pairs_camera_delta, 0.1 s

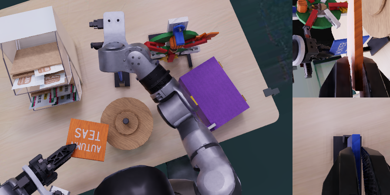R -73 -135 877, -2 -31 95, 100 -6 1, 5. L -165 118 773, 70 -55 46, -25 42 87, 5. Camera 968, 0 -20 -98

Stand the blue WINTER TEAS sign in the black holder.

R: position x=-4 y=-2 z=-3 rotation rx=+1.8 ry=-0.2 rz=-0.4 grip=-5 | L: position x=+0 y=+0 z=+0 grip=-5
